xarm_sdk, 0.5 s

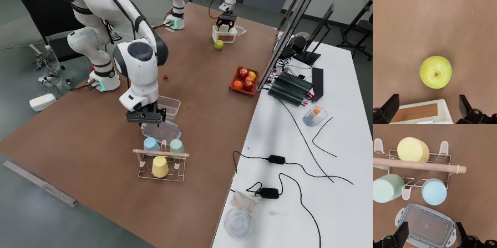R 554 -844 249, -2 -1 -100, -89 -45 3, 73. L 521 394 157, -1 -1 -100, -92 -39 1, 88. Camera 844 -1189 863, -20 56 -81, 90 43 8
right.set_servo_cartesian([554.0, -843.7, 249.4, 178.5, 0.0, -63.2])
right.set_gripper_position(697)
left.set_servo_cartesian([520.9, 394.3, 156.7, 179.2, -0.4, -67.3])
left.set_gripper_position(850)

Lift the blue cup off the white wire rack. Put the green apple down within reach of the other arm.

right.set_servo_cartesian([564.5, -868.1, 236.5, 179.7, 0.0, -67.0])
right.set_gripper_position(703)
left.set_servo_cartesian([518.0, 382.8, 126.0, 180.2, -0.2, -72.9])
